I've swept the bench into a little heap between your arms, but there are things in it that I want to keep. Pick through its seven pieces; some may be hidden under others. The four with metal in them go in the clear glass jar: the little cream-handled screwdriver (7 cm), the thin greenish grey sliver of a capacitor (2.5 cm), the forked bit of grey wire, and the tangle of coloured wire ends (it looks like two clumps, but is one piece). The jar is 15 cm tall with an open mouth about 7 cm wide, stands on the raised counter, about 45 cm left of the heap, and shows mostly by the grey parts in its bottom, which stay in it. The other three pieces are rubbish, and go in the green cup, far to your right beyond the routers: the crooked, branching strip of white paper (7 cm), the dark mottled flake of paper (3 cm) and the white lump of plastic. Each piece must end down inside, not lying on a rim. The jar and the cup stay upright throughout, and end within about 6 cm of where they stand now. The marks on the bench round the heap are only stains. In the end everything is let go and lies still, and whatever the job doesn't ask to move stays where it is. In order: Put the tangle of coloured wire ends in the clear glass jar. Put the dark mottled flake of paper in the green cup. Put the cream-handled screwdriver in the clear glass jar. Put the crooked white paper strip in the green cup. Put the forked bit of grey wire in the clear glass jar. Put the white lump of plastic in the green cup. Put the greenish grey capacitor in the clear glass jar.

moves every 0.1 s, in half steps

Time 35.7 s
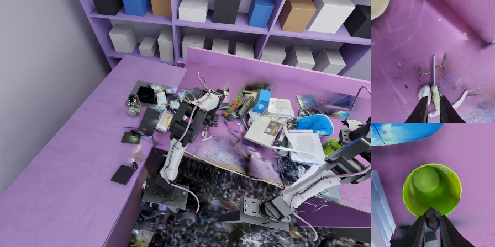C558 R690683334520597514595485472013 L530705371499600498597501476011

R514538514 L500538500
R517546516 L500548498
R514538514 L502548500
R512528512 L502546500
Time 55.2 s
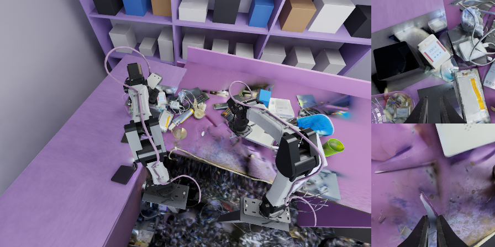C558 R568690350515599506556496417007 L458661396512579560587520455011

R593448497517494483493 L575568453470524513500
R595450497517494483493 L574564456470524513500
R595452497517494483493 L572564454472524515500
R595454497517494481493 L572562456472524515500
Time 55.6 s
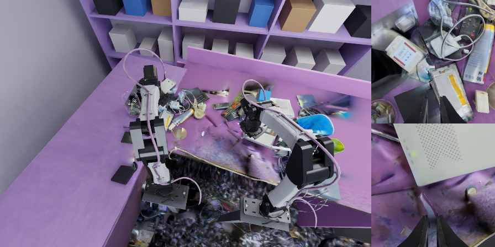C558 R584686348522597510556496417007 L473668392515586549578521440011

R595456497517494481493 L570566454470524515500
R597458496519494481493 L570564454470524515500
R597460498519496481493 L568568455468522515500
R597462498519494479493 L567576453466522516500
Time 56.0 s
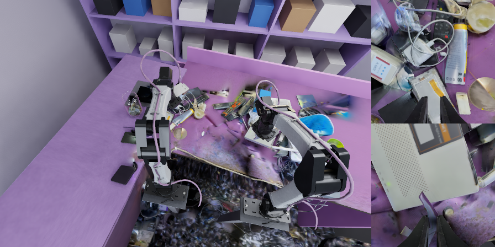C558 R598683345528595514555496417007 L487671388515590542567522429011

R596462503519494479493 L567584453464522516500
R595464501519494479493 L565588453462522518500
R597464500519494479493 L564584455462522518500
R597466500519494479493 L564578455465522520500
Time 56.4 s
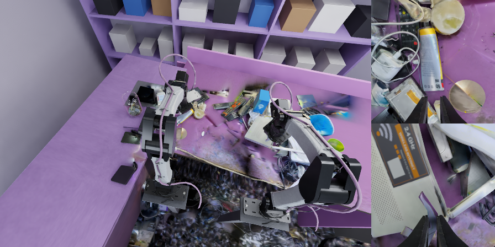C558 R612682342534592517555495417007 L500679384513595530555518418011

R598468502519494479493 L562570459467522520500
R598468504519494477493 L563564461469522519500
R596468505520494476493 L563564461469522519500
R596464505520494476493 L560566460469522519500
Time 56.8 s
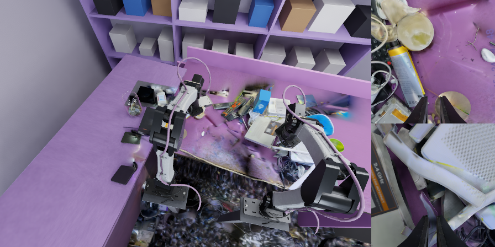C558 R626683340540589521555495417007 L513685381510597520542514410011

R598462506520494476493 L560566458467522520500
R599462508522492476493 L558566458467522522500
R597462509522492476493 L556568456465522524500
R595462509522492476493 L548576456467520522500
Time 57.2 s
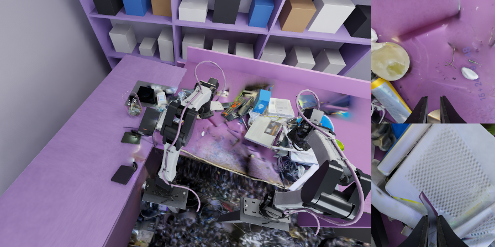C558 R641683337546586524554494416007 L527691378506599511528509405011

R593458513522492476493 L537582455469516521500
R599458510522492474493 L514580461475510518500
R606464501518494475493 L497574468480504515500
R600470504519492477493 L484554476484500511500
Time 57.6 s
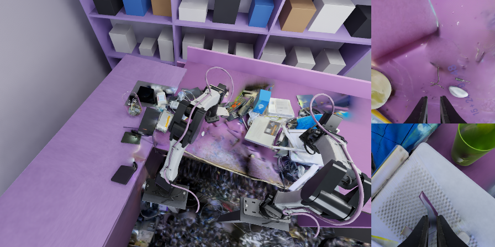C558 R655681334552580529554495416007 L533698375503600505522504402011

R597472511519492477493 L478546477484498511500
R597476513519492477493 L478544477484498511500
R597476513519492477493 L478544475484498511500
R597472511518492475493 L478544475484498511500
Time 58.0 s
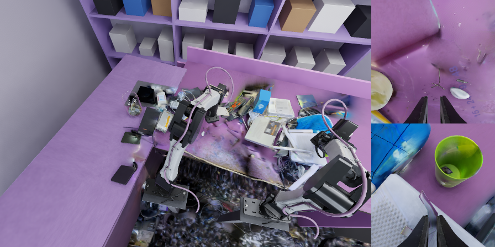C558 R669682332557576532554496416007 L533698376503600505522505402011

R591468512518492475493 L475544474482498511500
R574464516517492477493 L478538477484498511500
R565466516515492479493 L483524484489498508500
R561468514513494482493 L488508490495500505500
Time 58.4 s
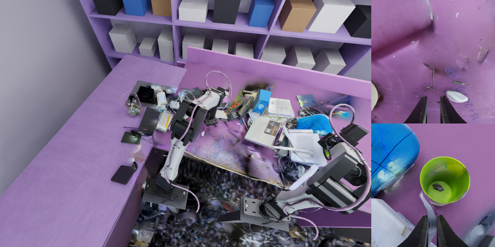C558 R678682332560571537556497417007 L531704374499600500522500402011

R558470511511496482493 L493498493
R554472509510498484493 L497496496
R549462512511498482493 L498496498
R541452518513498482493 L500496500
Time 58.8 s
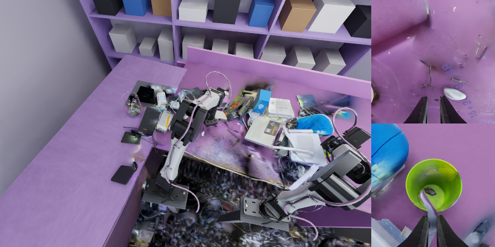C558 R682685330561571536555495417007 L531704373498600499522499402011

R542446520513498482493 L500496502
R543448517513498482493 L500496502
R545450517513498482493 L500496502
R545454513513498482493 L500496502
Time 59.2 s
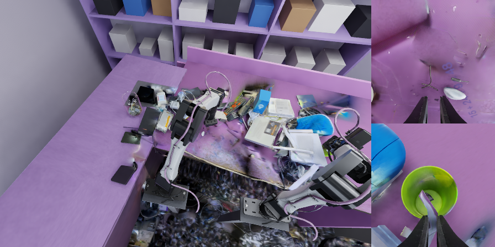C558 R685684330562569537555495417007 L531704373498600499522499402011

R541452516512498484493 L502496502
R535450517512498484493 L502496502
R531450519512498484493
R527452518512498484493
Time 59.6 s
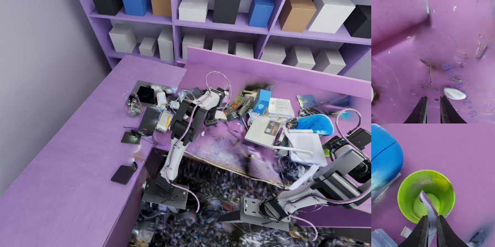C558 R686684330562569538555495417007 L531704373498600499522499402011

R527454516512498486493 L502496502
R525454516512498486493
R522460513510498488493
R516470510507500491493
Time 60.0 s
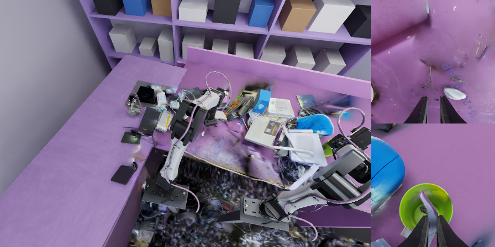C558 R689680332565564541556496417007 L531704373498600499522499402011

R507484505503500495493
R502492502
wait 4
R505508505 L500510502
R512514512 L500526502
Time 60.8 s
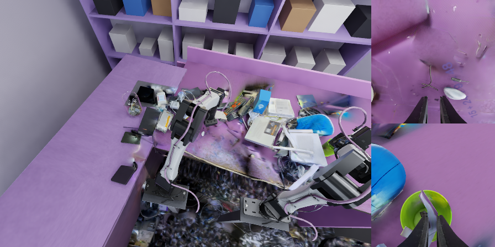C558 R690678333566562542556496417007 L531704373498600499522499402011

R519522517 L499540504
R521530519 L496554503
R517530517 L496554503
R515524516 L496554503
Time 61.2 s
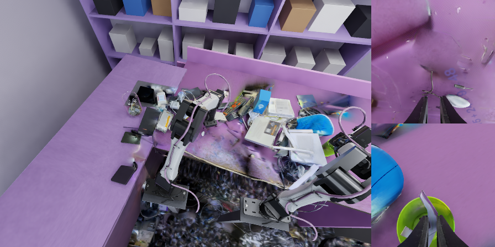C558 R693682335566563541556496417007 L531707373499600500522501402011

R510514513 L496546503
R505510507 L494542501
R501508506 L493538497
R501510504 L493536495494498503500
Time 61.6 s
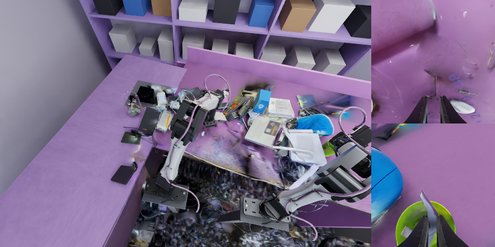C558 R694682336566562542556496417007 L531708374500600502522502402011

R500510502 L493536493494498503500
R500510502 L493536493492498503500
R500524502 L493538493494498503500
R502536502 L495532497
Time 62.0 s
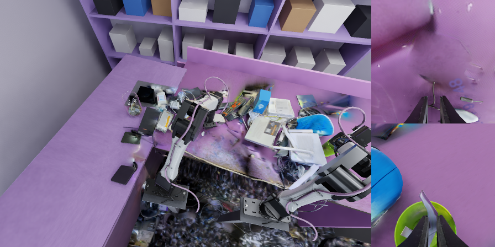C558 R695683336566562542556496417007 L530713373498600499522499403011

R502546500 L500516498
R498554498 L503506504
R495554495 L502504502500500500489
R493550493 L502506500500500500489
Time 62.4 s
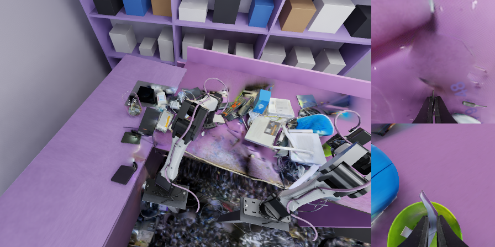C558 R696689337566562542556496417007 L530714374498600499522500403001

R493536493 L502504498
R491524495 L502504498
R489518494498500502514 L502484498
R489518494496500503510 L502464498
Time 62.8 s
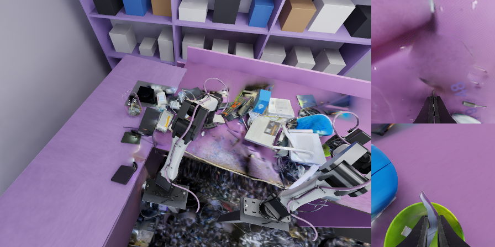C558 R696690337567561542556496417013 L530714373498600499522500403001

R489520492497500505508 L502444498
R488520490 L502428500
R489518492 L505426503
R496494499 L504424501
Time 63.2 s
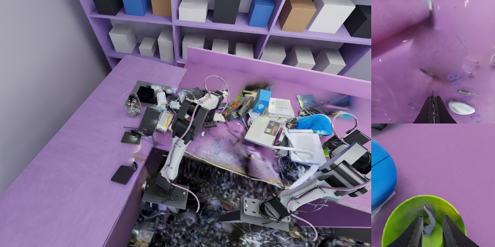C558 R695691336566562542556496417017 L530710373496600497522498403001

R503470506 L504424501
R505462505 L504432501505500495500
R507454505 L505438503505500495500
R505452503 L505448503505500495500
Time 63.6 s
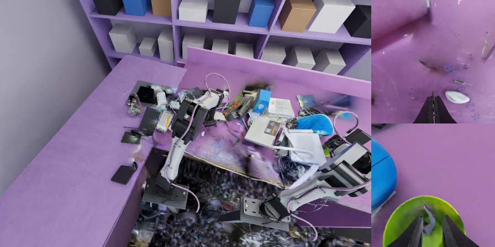C558 R695691336565564541556496417017 L529707373496600496522497403001

R502450502 L505452505507500495500
R503448504 L507454505507500495500
R507446505505500493500 L507454505507500495500
R507450505505500493500 L507460507507500495500
